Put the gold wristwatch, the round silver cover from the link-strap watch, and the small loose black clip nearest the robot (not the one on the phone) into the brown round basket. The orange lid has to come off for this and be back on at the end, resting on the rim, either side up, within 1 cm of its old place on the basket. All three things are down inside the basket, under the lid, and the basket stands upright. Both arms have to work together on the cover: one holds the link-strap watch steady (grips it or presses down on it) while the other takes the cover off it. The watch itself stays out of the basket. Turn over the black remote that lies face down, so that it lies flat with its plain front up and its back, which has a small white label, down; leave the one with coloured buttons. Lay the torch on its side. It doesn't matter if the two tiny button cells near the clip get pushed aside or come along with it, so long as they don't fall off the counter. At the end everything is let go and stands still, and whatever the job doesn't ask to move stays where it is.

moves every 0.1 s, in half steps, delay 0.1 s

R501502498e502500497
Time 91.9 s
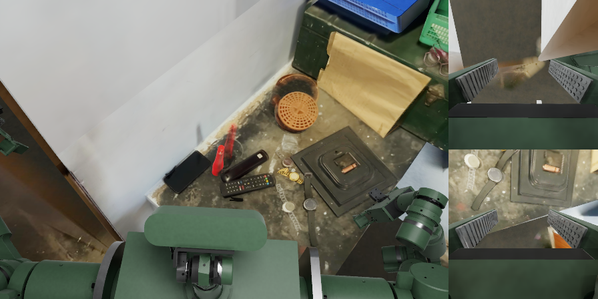C558 R601751352501594533582481553087e628737312 L367683372504595530570519431086e334667343

R500510493498502503500e509504487
R499520487493506507500e520506472
R500530480490510510500e528508458
R503536472488512513500e537508442
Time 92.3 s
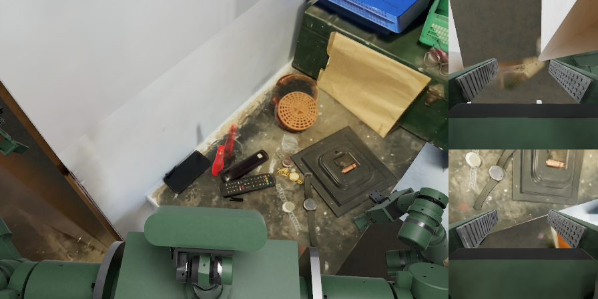C558 R601755349497596529585487551087e632737306 L367683372504595530570519431086e334667343

R505540466486514517500e543506430
R505544462484518518500e548500419
R508546459482522519500e553492410
R511542454482526519500e556480402
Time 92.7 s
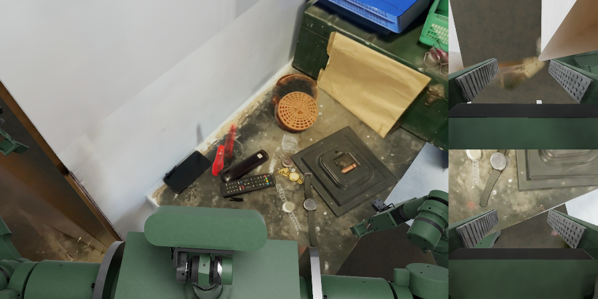C558 R601764342486597519592505540087e642737290 L367683372504595530570519431086e334667343

R514538453482528519500e558468396
R518534454482530519500e557452393
R523526458483534517500e556438392
R529518464484536516500e554422398
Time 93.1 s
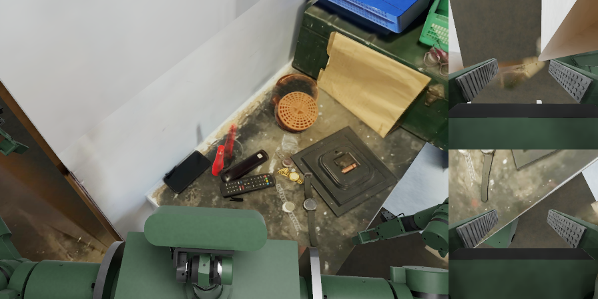C558 R603771333475596511596523516087e654727269 L367683372504595530570519431086e334667343

R533510472487536515500e549406407
R537504480488538513500e544392418
R539498491490538510500e540380438
R541490505493536507500e535370459
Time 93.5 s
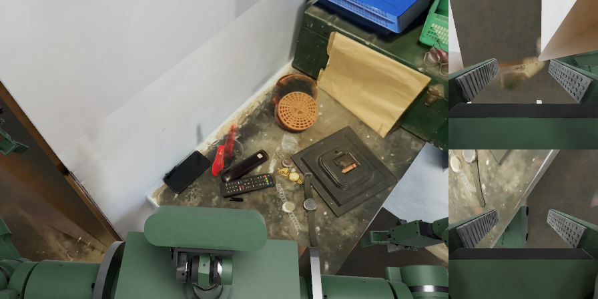C558 R610771330467594513593535487087e663705253 L367683372504595530570519431086e334667343

R540486516494534505500e528366481
R535482530496530505500e522366501
R530480541498528503500e513370519
R524482552499526502500e506376539
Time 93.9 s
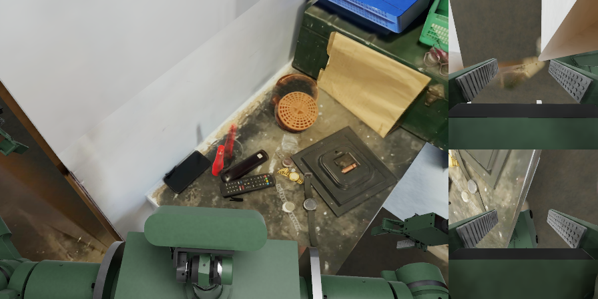C558 R616767336466592518586538467087e667681250 L367683372504595530570519431086e334667343

R514482562502522501500e500384552
R504484570504520501500e494396563
R488492568504516505500e489416573
R483492572504512505500e485428578
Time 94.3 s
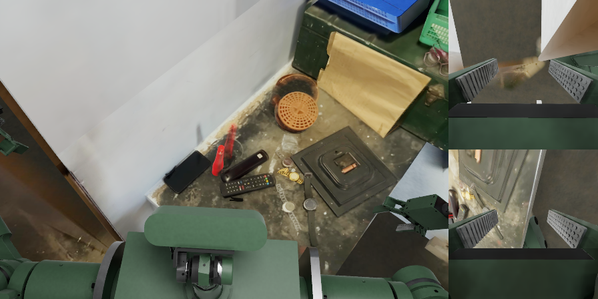C558 R617763353467590527577543453087e667656264 L367683372504595530570519431086e334667343

R474498570504510505500e482440583
R466502564504510505500e480452579
R462504559504508505500e479464574
R461506551504506505500e481474568
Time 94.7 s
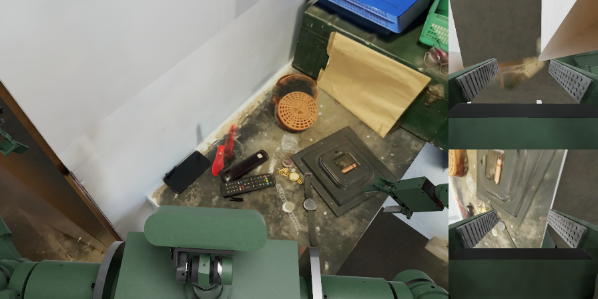C558 R610762368465588533572548449087e663645279 L367683372504595530570519431086e334667343

R462506542503504507500e482482559
R468506534503502507500e485490548
R476506522e488494533
R486504512e493498520
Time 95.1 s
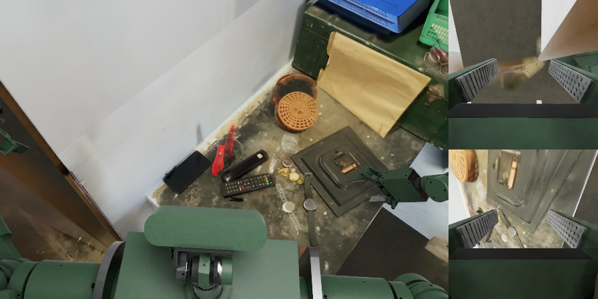C558 R603763375463586536568552448087e660642289 L367683372504595530570519431086e334667343

R495502504e497500508
hold
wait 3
R503500512502504501500e499502504
R513502547506508502500e495502521
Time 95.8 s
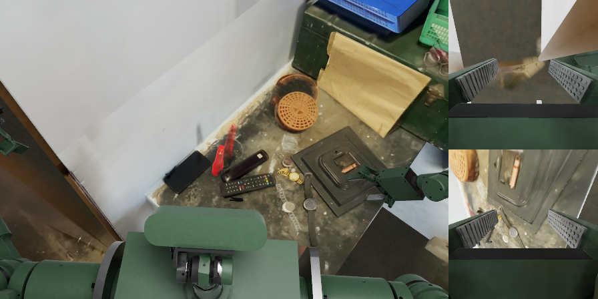C558 R603763377463585537567552448087e659642294 L367683372504595530570519431086e334667343

R525502589512514501500e487502545
R532500627517520500500e479506566
R528500656522522504500e472516583
R514498675527522507500e464530598
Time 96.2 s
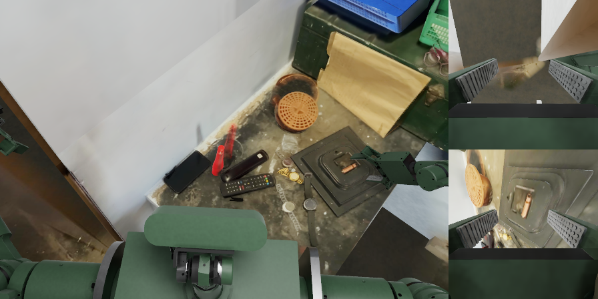C558 R609763404467578553559561446087e655645306 L367683372504595530570519431086e334667343

R499496686531522512500e460546604
R480494685533520516500e456566602
R464496674532518523500e449578599
R451496654532516528500e446588589
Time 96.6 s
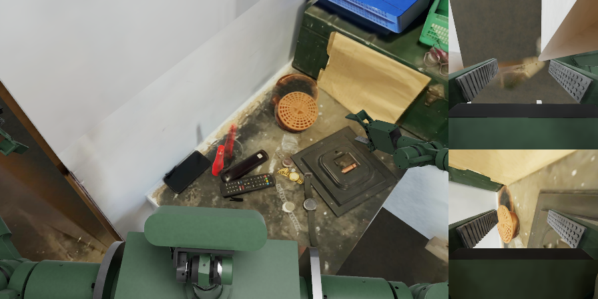C558 R606760445469557576540580456087e646657326 L367683372504595530570519431086e334667343

R446500629532514528500e446596575
R450504604529514531500e447598560
R455508576523512529500e453592545
R465510551520510524500e459578530
